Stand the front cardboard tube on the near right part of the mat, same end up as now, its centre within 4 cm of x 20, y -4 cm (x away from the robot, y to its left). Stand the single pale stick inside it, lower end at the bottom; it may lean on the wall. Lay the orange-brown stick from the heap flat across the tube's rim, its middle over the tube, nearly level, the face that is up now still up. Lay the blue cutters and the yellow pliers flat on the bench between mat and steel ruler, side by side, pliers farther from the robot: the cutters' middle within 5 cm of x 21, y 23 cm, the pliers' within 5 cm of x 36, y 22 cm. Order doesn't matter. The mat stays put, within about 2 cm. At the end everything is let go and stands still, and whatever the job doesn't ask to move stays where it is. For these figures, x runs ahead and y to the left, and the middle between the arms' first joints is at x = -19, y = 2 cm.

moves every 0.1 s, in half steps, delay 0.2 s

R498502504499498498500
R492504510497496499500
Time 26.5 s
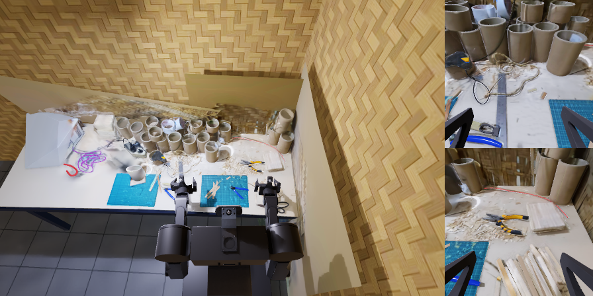C556 R565824409500538592600502499099e575819288 L445822410496536593600501503099e438819289

R487508520494490499491
R483510532493486497491
R478514547491482494484
R469522553487476494489
R462530560484472494478
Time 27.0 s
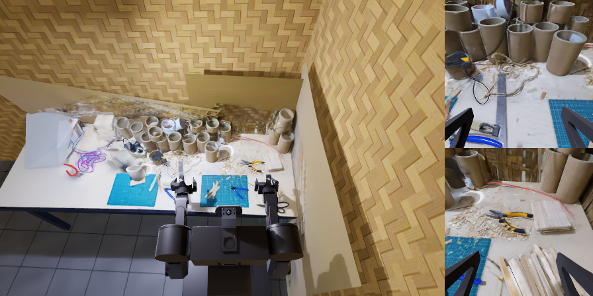C556 R563826413494543590600500507085e578819294 L445822410496536593600501503099e438819289

R465532565483472492485
R479524544488482496492
R479524544487482494486
R468534546483474492486
R477526543488482493492
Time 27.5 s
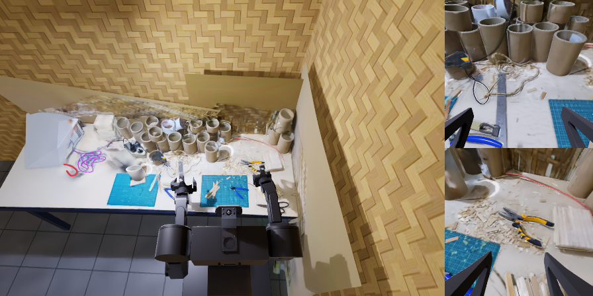C556 R554831424478554581596498528055e583816311 L445822410496536593600501503099e438819289

R483516551490482495486
R472532549481476493486
R484534539484482494492
R484520546490484495487
R483532540486480492487
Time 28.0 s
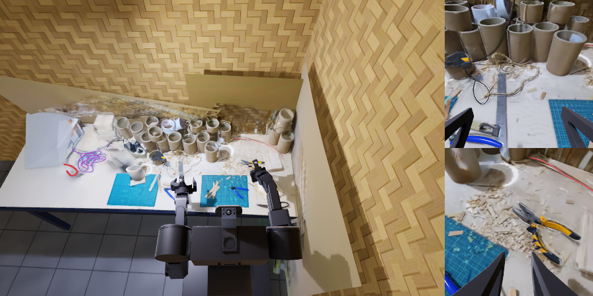C556 R547837435467564569589497546030e586811326 L445822410496536593600501504099e438819289

R485540533484484494492
R492524536491490496493
R493528526491490496493
R491532520490490495500
R492520517493494497500
